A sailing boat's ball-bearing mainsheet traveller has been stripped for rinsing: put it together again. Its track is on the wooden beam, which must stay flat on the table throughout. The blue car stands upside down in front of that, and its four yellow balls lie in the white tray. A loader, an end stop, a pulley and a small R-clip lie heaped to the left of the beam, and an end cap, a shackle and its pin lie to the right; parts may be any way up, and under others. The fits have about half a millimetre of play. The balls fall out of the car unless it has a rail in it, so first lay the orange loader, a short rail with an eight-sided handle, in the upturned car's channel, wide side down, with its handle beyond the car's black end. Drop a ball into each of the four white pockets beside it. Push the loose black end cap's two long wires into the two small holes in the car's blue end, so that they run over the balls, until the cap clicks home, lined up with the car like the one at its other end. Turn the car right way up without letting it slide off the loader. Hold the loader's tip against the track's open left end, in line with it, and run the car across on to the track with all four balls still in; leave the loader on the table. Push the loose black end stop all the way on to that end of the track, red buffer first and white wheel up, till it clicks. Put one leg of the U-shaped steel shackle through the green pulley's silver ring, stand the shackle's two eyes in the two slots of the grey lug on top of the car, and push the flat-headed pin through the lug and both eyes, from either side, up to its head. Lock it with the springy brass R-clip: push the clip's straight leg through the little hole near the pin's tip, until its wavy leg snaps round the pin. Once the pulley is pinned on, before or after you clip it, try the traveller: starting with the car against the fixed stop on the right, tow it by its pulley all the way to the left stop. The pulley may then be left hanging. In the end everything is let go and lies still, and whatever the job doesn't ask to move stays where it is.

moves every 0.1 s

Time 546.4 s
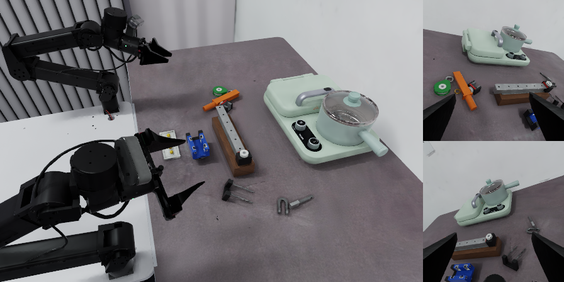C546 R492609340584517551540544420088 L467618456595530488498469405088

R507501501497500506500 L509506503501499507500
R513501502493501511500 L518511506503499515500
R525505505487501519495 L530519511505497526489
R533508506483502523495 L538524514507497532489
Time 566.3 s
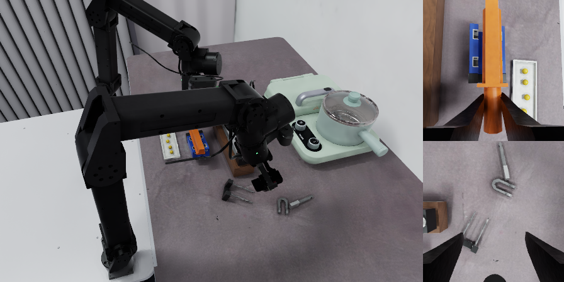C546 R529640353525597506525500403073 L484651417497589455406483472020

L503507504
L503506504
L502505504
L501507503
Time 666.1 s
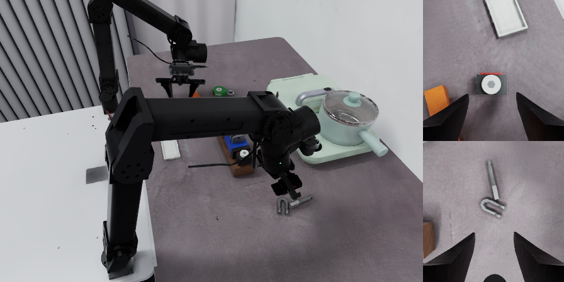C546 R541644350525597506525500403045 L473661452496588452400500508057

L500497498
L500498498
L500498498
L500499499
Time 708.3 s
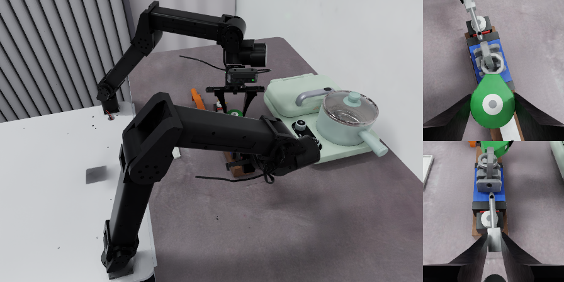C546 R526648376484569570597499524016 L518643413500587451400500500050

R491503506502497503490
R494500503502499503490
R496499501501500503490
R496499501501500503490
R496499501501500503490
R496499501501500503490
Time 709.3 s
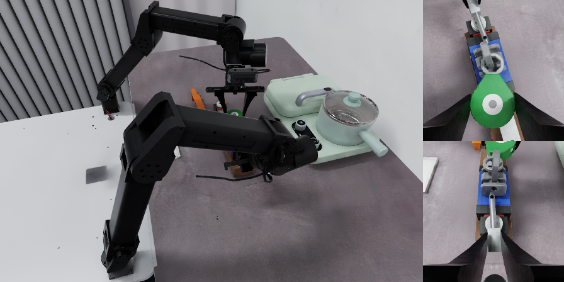C546 R525648377481568571597500525016 L518643413500587451400500500050

hold
R499499500
R499498501500501500490
R499498502501503500490
R501498503501504499490
R502498505501503499490
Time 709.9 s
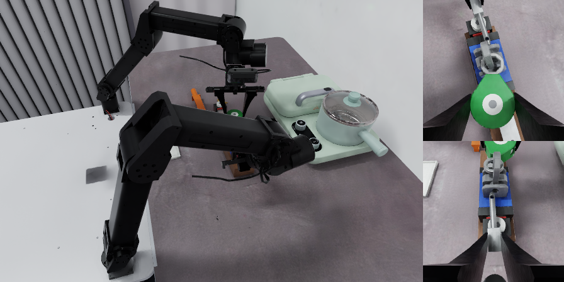C546 R524648378482568571598502522016 L518643413500587451400500500050

R501498506
R500498507
R500498508
R501498506
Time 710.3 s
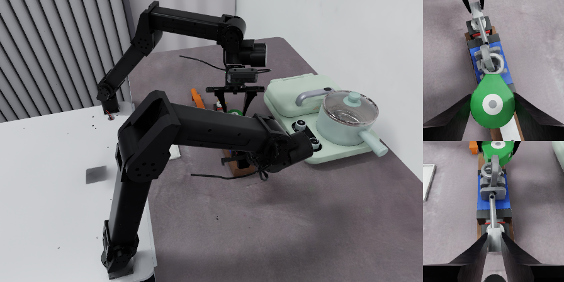C546 R524648380483568572598502521016 L518643413500587451400500500050

R500498506
R499499507
R499499507
R499499507
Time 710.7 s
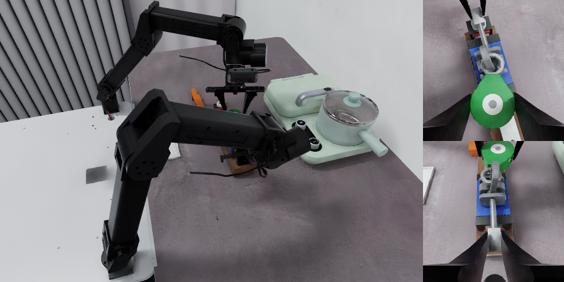C546 R523648382483567572598502521015 L518643413500587451400500500050

R499499507
R499499506
R499499507
R499499507
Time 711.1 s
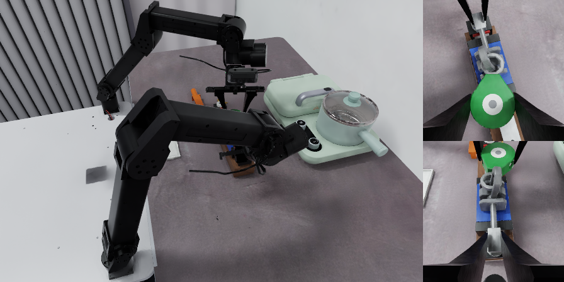C546 R523648385483567572598502521015 L518643413500587451400500500050

R499499507
R499499508
R499499509
R499499509
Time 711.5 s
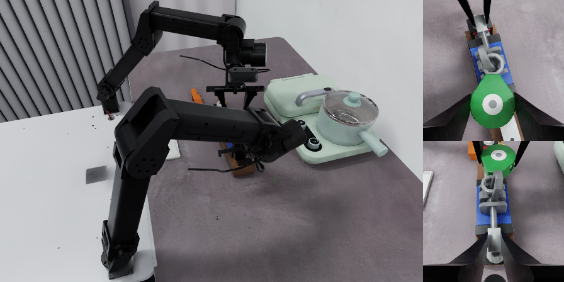C546 R522647387484568572598502520015 L518643414500587451400499500050

R499499510 L501500498
R498499511 L501500498
R500500500500500500490 L501500498
R500500500 L501500497
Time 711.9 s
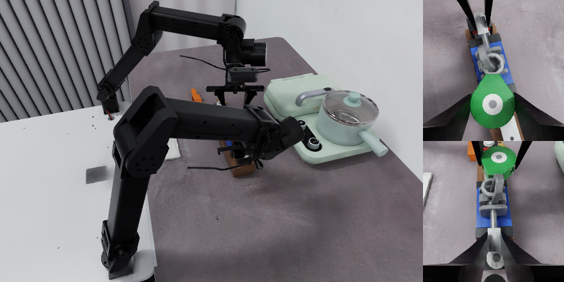C546 R522647388484568571598502520015 L518643414500588452400500500050

L501500497
L501500498
L500499498
L500499498
L500499498
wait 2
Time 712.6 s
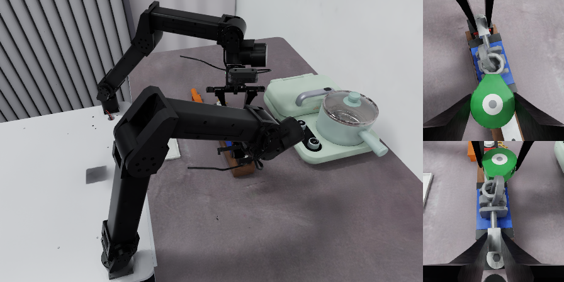C546 R522647388484568572598503520015 L518643414500588452400500500050

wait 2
R500500502
R499500503
R499500506
R499500508
R499500508
R498500510
R500500500
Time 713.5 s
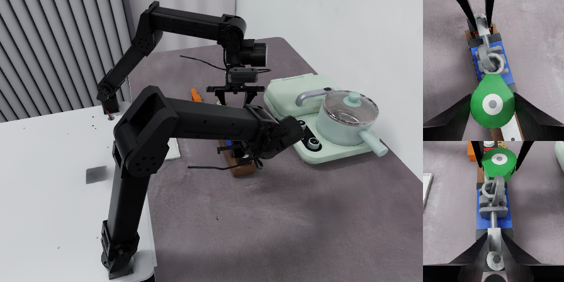C546 R522647388484568571598503520015 L518643414500588452400500500050

hold
hold
hold
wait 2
R500500498
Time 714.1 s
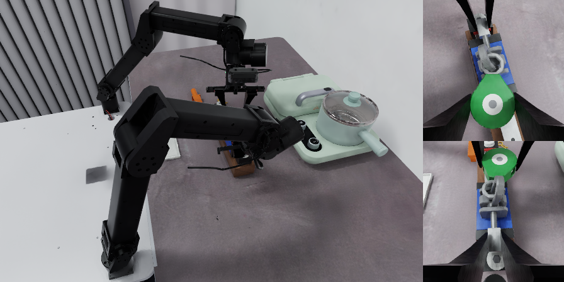C546 R522647388483568572598503520015 L518643414500588452400500500050

R501500495
R502500491
R503500488
R504499485
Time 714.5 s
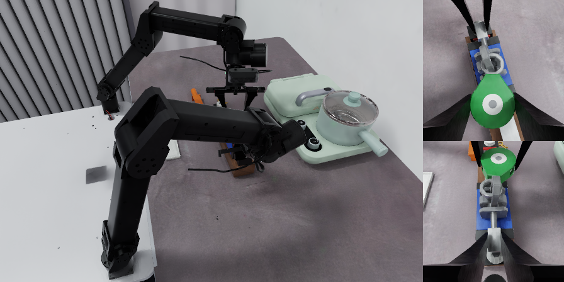C546 R522647387483567572598502521015 L518643412500586449400500501050

R504499484 L500502506503499501490
R505500483 L501503509504498500490
R505500483 L501504509504499500490
R505500483 L501504508504499500490
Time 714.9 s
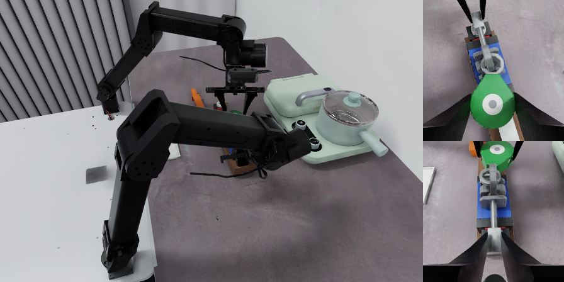C546 R523647382483567572598503521015 L518642412499586449400500501050

R505500484 L501502506503499500490
R504500487 L500502504
R504499489
R503499493
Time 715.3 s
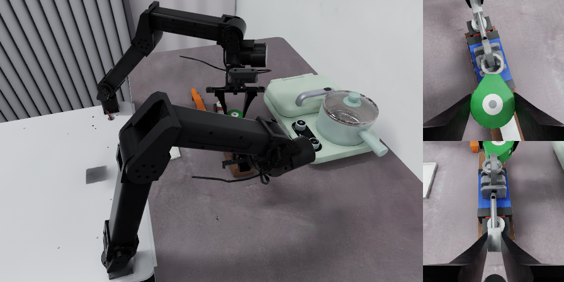C546 R524648377483567572598503521015 L518643413500587451400500500050

R503499496
R502499497
R502499497
R502499498
R502499498
R502499498
R502500498
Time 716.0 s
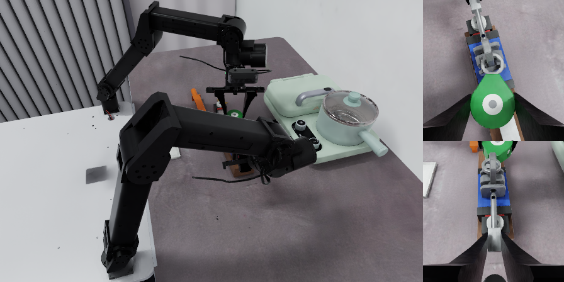C546 R525647377483567572598503521015 L518643413500587451400500500050

R501500498
hold
hold
hold
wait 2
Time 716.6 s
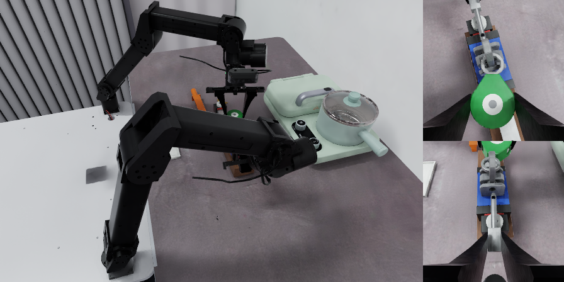C546 R525647376483568572598503520015 L518643413500587451400500500050

hold
R501501500
R501502500502500499490
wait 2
R500498502
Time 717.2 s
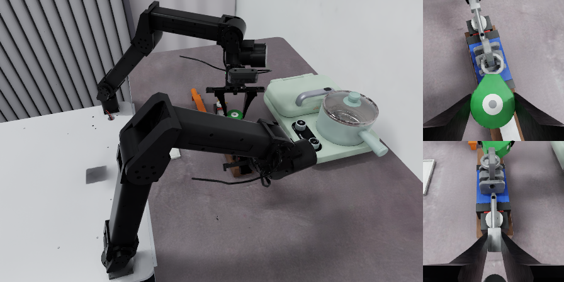C546 R525648376484568572598502520015 L518643413500587451400500500050

R500499502
R499499502
hold
hold
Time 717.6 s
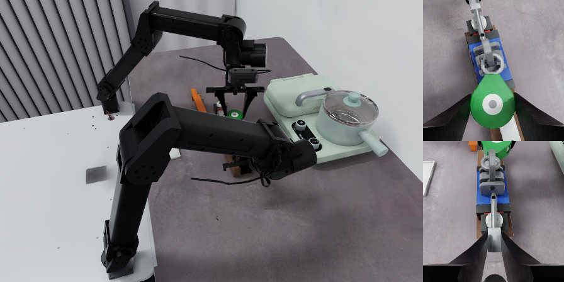C546 R525648376484567573598502520015 L518643413500587451400500500050

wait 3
R500499502
R500499503500499499490
R500499504
R500499504500498499490
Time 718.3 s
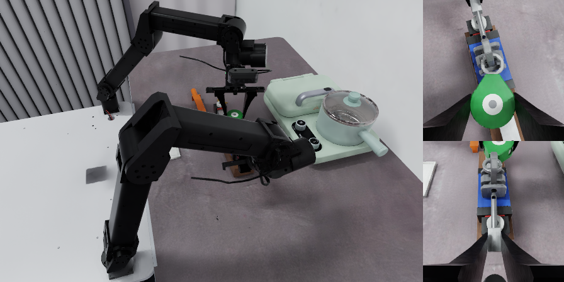C546 R524648377483567573598501521015 L518643413500587451400500500050

R500498505
R500499506
R499501507
R498501507
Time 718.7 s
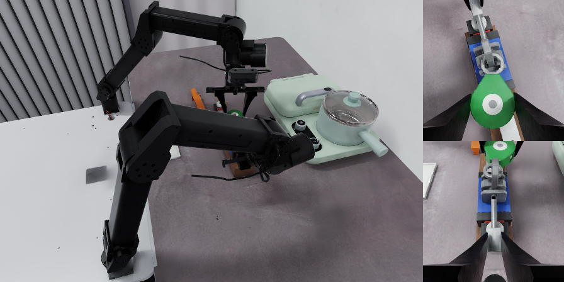C546 R524647380483567573597500523015 L518643413500587451400500500050

R498501507
R498501507
R498500506
R498500506
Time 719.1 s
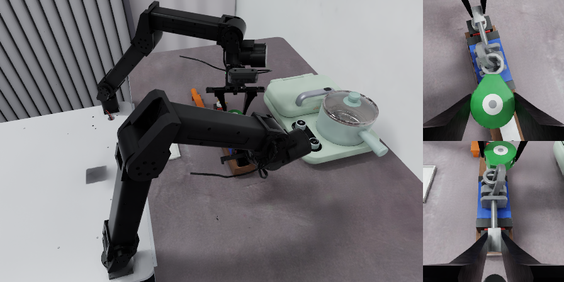C546 R523647382483566573597500523015 L518643413500587451400500500050

R498500507
R498501506
R499501506
R498500507
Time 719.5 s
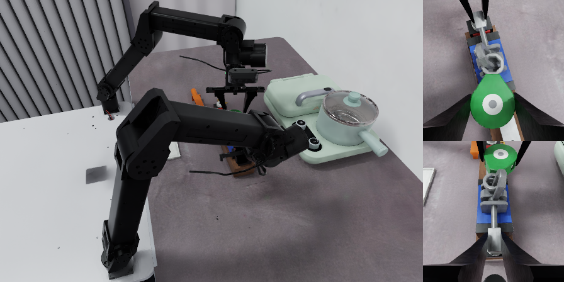C546 R523647384483567573597500523015 L518643413500587451400500500050

R499500507
R499500507
R499501507
R499501507
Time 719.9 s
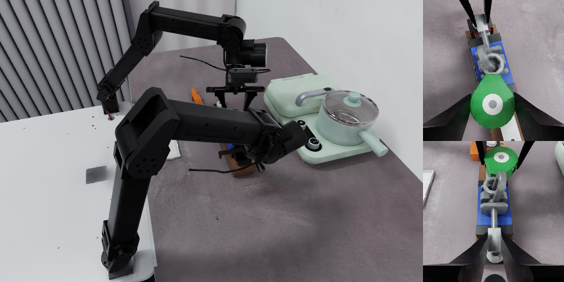C546 R522647386483567572597500523015 L518643414500588452400500499050

R499501508
R498501509 L500499498
R499501510 L500499497
R500500500 L500499497
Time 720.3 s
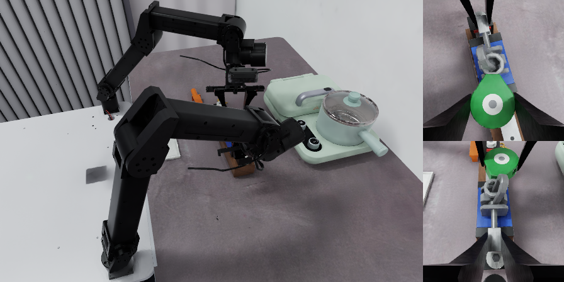C546 R522647388483567572597501522015 L518643415500588452400499499050

R500500500 L500499496
L500499496
L500499497
L500499497
L500499497
L500499497
L500499498
L500499498
L500499498
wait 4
R500500502
R499500503
R499500506
